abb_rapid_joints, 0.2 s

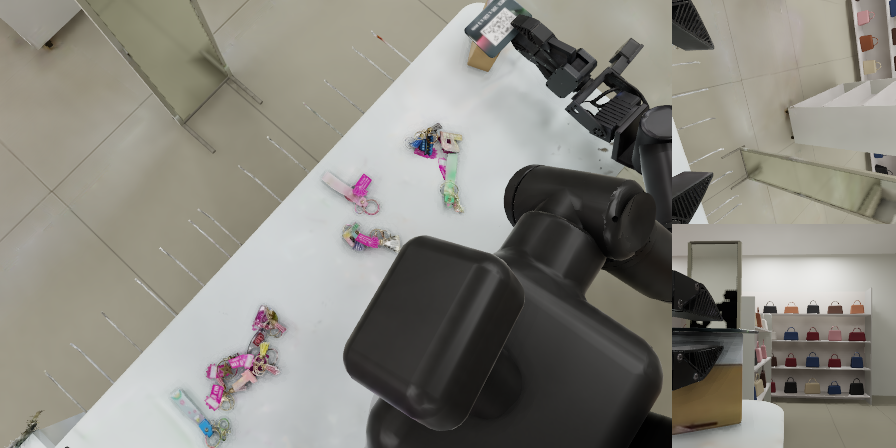R joints 47 -13 -57 -89 -120 47 30, 193 -607 96, 99 -16 0, 0 0 -100, 22. L joints 5 34 47 -142 -18 80 -92, 374 438 252, 75 -31 -58, -39 -92 -1, 103. Camera 161 29 1007, 10 -13 -99, -81 -59 0
T_ROB_R: MoveAbsJ [47.1,-13.0,-57.3,-89.0,-119.8,46.9,29.6], vmax, fine, tool0;
T_ROB_R: g_MoveTo 22.5;
T_ROB_L: MoveAbsJ [4.6,34.5,47.0,-142.1,-17.7,79.9,-91.6], vmax, fine, tool0;
T_ROB_L: g_MoveTo 103.0;

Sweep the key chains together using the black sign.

T_ROB_R: MoveAbsJ [47.8,-13.4,-56.4,-89.3,-120.4,45.9,30.0], vmax, fine, tool0;
T_ROB_R: g_MoveTo 0.0;
